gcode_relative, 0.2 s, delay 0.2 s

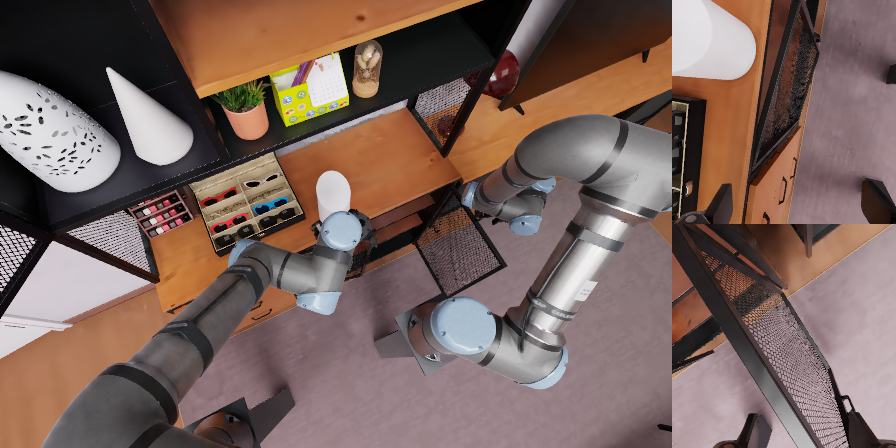R 242 -747 -481, 6 8 -99, -56 -82 -10, 63. L 318 -132 -221, 22 2 -98, -96 -16 -22, 87. Camera 53 -28 644, 35 -17 -92, -44 -90 0

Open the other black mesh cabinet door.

T1 G91 G1 X0.0 Y0.0 Z0.0 A0.0 B0.0 C0.0 S63.3
T2 G91 G1 X8.7 Y-15.2 Z-10.4 A0.2 B-0.9 C-0.5 S87.3
